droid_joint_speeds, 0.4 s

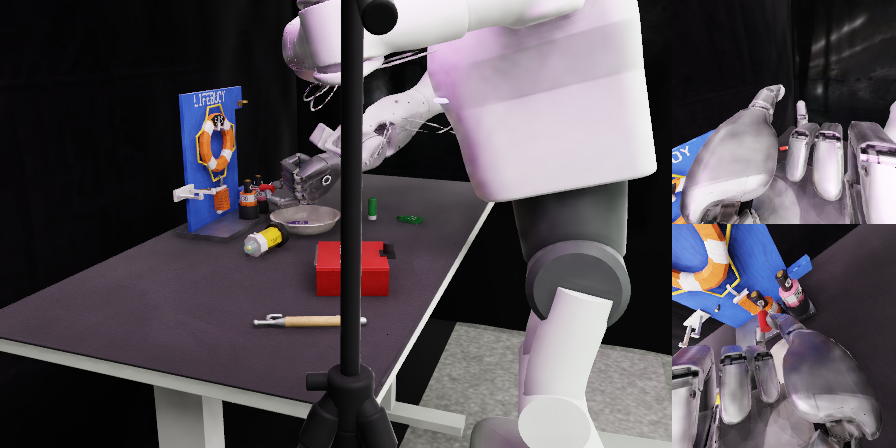R joints 58 -31 2 85 126 7 12, 520 -19 79, 99 -5 -15, -2 -98 21, 12, tips -45 -85 191, -45 -107 193, -28 -78 95, -8 -81 90, 11 -88 80. L joints 84 -33 4 99 78 -21 -22, 438 -136 378, 34 -79 51, -49 -61 -62, 30, tips -49 80 190, -48 118 191, -28 84 91, -7 86 85, 10 93 75. Camera -27 1183 391, 30 -91 -28, -95 -31 0

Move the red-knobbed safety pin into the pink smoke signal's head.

[-0.02, -0.02, -0.01, 0.06, -0.01, 0.03, 0.01, 1.00, 0.000, 0.000, 0.000, 0.000, 0.000, 0.000, 0.000, 0.000, 0.000, 0.000, 0.000, 0.000, 0.000, 0.000, 0.000, 0.00, 0.00, 0.00, 0.00, 0.00, 0.00, 0.00, 0.66, 0.000, 0.000, 0.000, 0.000, 0.000, 0.000, 0.000, 0.000, 0.000, 0.000, 0.000, 0.000, 0.000, 0.000, 0.000]
